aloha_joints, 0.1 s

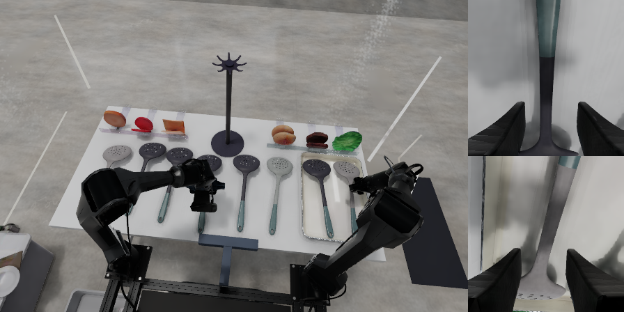R joints -35 105 -67 20 50 114, 323 -472 72, 26 13 -96, -29 95 5, 35. L joints -50 99 -59 17 51 116, 246 90 77, 22 9 -97, -8 99 7, 41. Camera -133 -40 913, 54 4 -84, 11 -99 3
[-0.864, 1.727, -1.035, 0.301, 0.884, 2.026, 0.41, -0.618, 1.833, -1.175, 0.349, 0.880, 1.995, 0.35]

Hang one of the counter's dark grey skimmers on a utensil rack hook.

[-1.019, 1.603, -0.881, 0.282, 0.871, 1.885, 0.46, -0.439, 1.799, -1.216, 0.130, 0.638, 1.903, 0.36]
